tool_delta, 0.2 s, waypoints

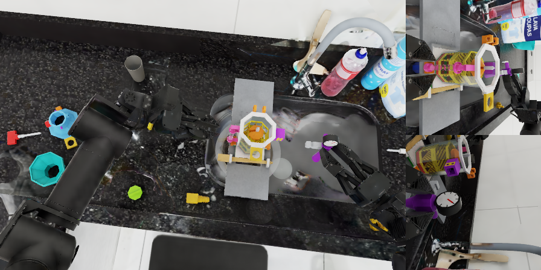R 330 767 208, -60 14 79, 80 7 59, 26. L 30 784 267, 86 50 -10, -11 0 -99, 19. Camera 884, 0 95 31, 100 0 0

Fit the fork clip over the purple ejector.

R507489523502509495486 L500500500500500500501
